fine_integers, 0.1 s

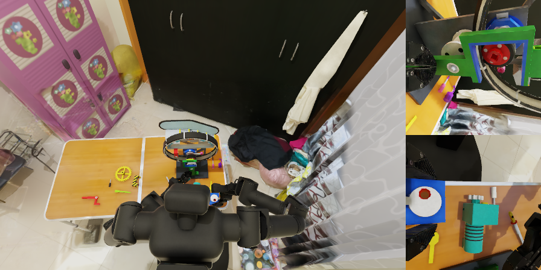R 257 -130 92, -1 50 -87, 100 2 0, 72. L 419 30 106, 77 -58 -26, -60 -80 0, 0. Camera -142 -42 1521, 52 -1 -85, 2 -100 2
25749,-13016,9233,-19043,-19470,-5047,7213,41881,3029,10593,21154,-7047,16210,0

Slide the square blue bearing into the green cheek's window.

25965,-12854,9459,-19058,-19586,-5350,3114,42148,3199,10692,21169,-7012,16306,15
